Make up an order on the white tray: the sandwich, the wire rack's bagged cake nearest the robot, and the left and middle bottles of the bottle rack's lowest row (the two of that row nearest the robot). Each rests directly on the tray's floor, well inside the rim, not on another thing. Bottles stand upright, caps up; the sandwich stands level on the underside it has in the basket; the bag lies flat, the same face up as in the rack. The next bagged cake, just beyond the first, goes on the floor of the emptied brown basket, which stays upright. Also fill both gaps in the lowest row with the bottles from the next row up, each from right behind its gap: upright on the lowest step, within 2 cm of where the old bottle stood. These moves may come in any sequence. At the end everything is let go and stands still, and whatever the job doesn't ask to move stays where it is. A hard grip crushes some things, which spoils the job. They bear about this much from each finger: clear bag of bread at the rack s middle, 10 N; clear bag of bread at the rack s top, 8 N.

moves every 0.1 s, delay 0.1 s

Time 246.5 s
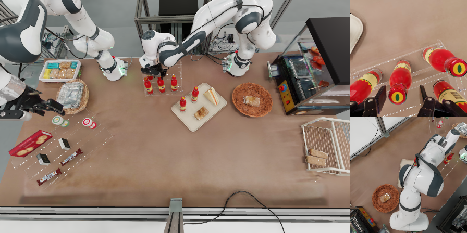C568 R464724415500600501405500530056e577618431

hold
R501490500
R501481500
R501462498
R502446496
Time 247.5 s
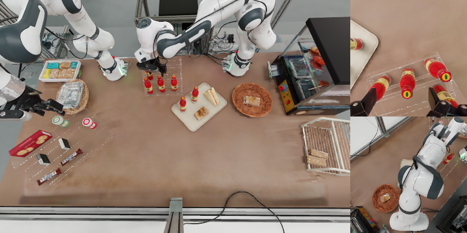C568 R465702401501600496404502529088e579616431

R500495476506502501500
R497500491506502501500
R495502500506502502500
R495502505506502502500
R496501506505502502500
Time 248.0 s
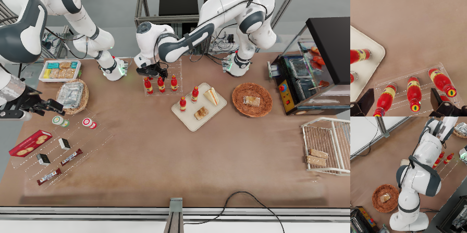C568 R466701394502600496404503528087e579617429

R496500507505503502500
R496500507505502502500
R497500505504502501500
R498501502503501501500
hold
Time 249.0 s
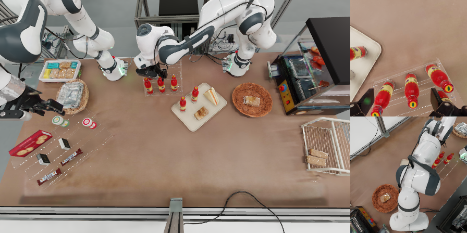C568 R465701395500600501405500530087e579618428

hold
hold
hold
hold
hold
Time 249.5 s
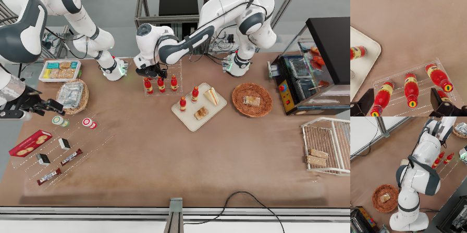C568 R465701395500600501405500530087e579618428

hold
hold
hold
hold
hold
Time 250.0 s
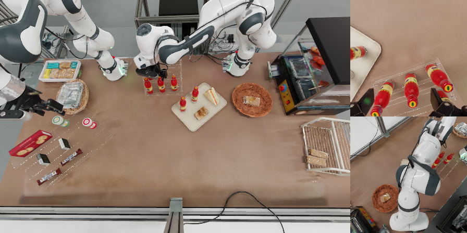C568 R465701395500600501405500530087e579618428

hold
hold
hold
hold
hold
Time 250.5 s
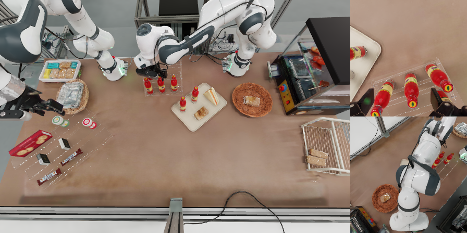C568 R465701395500600501405500530087e579618428

done
